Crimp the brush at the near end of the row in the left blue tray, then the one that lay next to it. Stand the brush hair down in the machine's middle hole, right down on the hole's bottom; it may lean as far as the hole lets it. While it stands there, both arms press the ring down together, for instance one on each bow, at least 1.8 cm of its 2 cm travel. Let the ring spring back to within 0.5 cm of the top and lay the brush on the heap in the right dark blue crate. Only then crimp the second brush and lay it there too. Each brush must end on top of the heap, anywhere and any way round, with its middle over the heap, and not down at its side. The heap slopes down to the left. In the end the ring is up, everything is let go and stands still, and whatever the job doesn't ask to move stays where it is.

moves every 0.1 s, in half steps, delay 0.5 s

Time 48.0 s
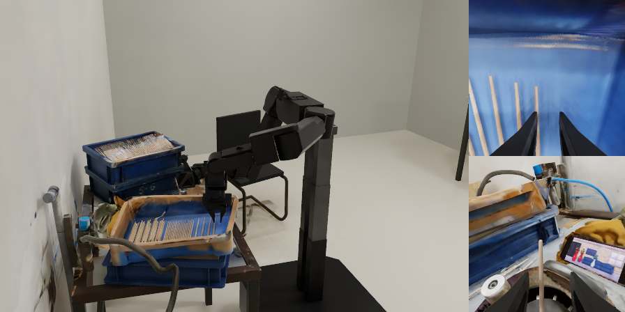C520 R439697703448512415419525553037e515708800 L485696626500599512600500499020e545610621

R501496498
hold
hold
hold
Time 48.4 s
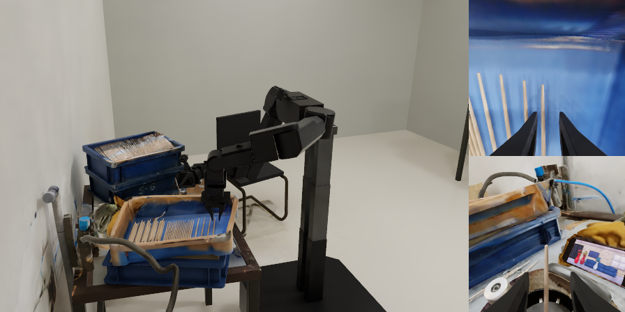C520 R439696702448511415419525553037e515708799 L484695626499599512600501498020e545609621

R500498500500500500463
R500500500500500500463
R500500500500500500478
hold
hold
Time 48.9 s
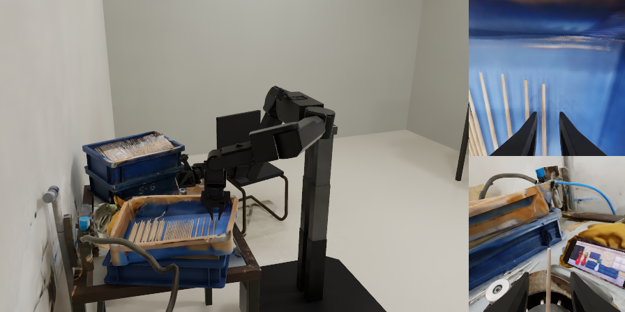C520 R439696702448511415419525553037e515708799 L484695626499599512600502498020e545609621

hold
R498488501
R493478502
R486446504
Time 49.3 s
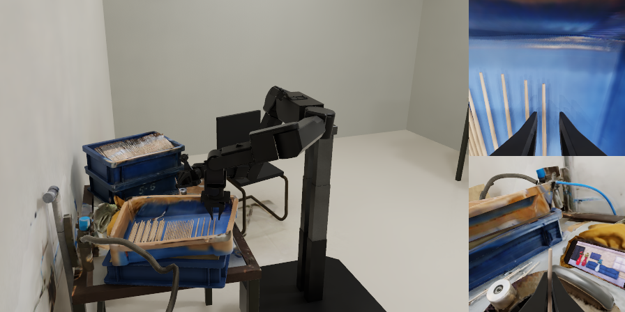C520 R439696702449510415419525552003e515708799 L484694626499599512600502498020e545609621

R481426507501500502498
R480400511508496507498
R481390515514494508498
R484386520521492514498
R486392527527490516498
R485426531521494512498
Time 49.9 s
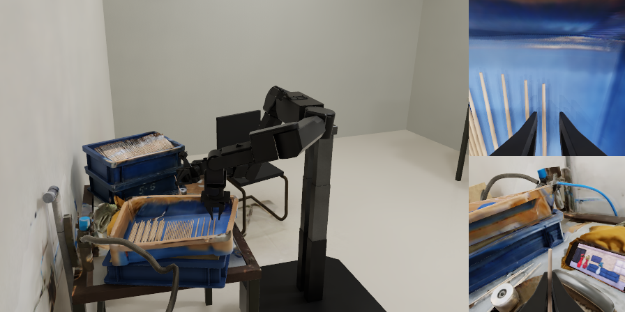C520 R439691702450513414418525552003e512707798 L484694626499599512600502498020e545609621

R484454527514500510498
R494494515510500503498
R494508513
R489508516
